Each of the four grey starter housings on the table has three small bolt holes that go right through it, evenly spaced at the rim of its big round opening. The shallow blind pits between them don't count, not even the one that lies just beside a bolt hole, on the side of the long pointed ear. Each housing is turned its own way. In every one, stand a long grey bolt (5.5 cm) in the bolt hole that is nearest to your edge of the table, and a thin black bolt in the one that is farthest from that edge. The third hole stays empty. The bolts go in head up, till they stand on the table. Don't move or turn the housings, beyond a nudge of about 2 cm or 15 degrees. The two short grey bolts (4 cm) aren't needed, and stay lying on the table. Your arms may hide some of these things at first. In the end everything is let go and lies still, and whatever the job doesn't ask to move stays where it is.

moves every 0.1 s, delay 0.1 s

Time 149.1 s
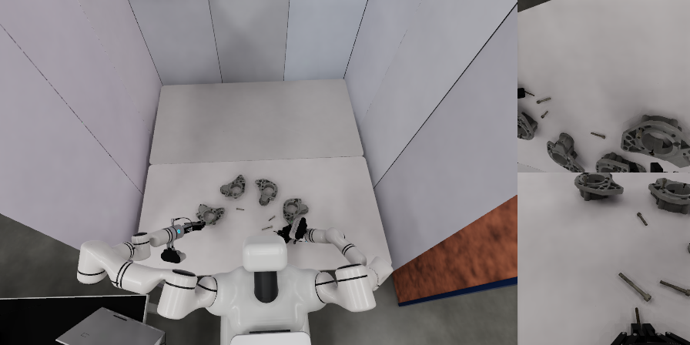C561 R518844357435570528539500592007e593758292 L433811358546574549411540523019e381705291

R502498499500500500509
R502499499
R501500499500500500496
R500501499
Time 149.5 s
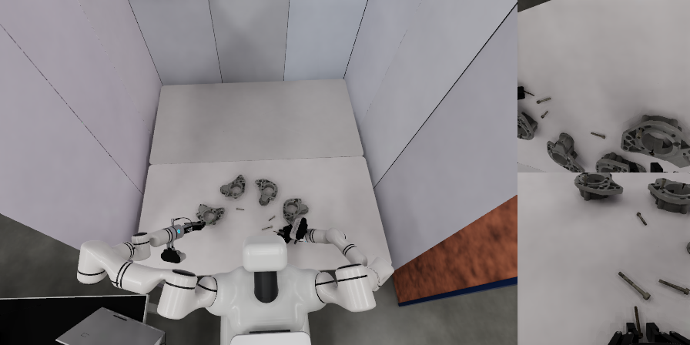C561 R519844356435570528539500592015e593758291 L433811358546574549411540523019e381705291

R500501500
R500502500
R500502500500500500488
R501501499500500500488
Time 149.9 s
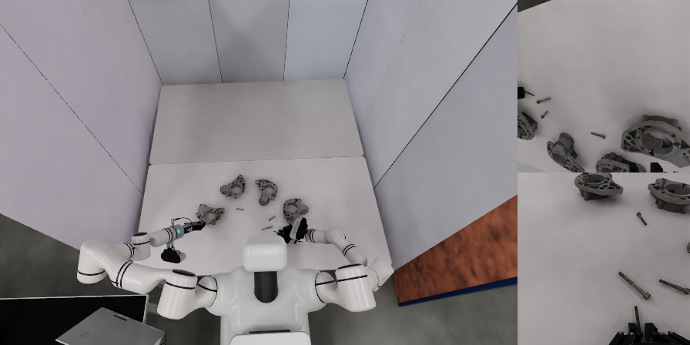C561 R519844356435570528539500592009e593758291 L433811358546574549411540523019e381705291

R501500500500500500494
R501501500500500500494
R501501500500500500494
hold
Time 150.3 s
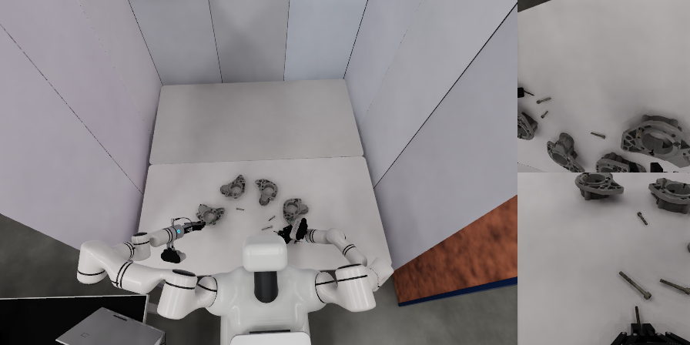C561 R519844356434570528539500592006e593758291 L433811358546574549411540523019e381705291

hold
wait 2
R501495501
R501490501
R498475514506495496494
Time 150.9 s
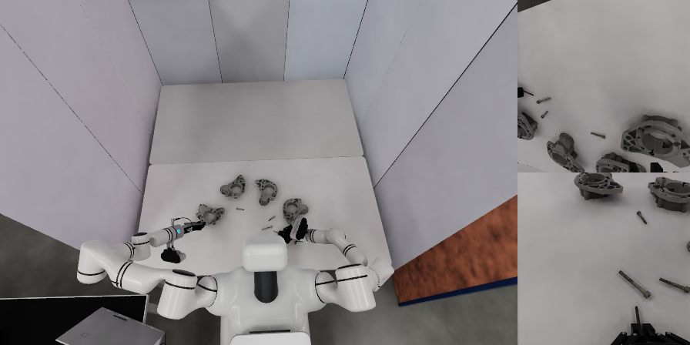C561 R519843356435571528539500592006e594757293 L433811358546574549411540523019e381705291

R497464526511491493494
R496464539522482486494
R497474541529475480494
R494480541531472477494
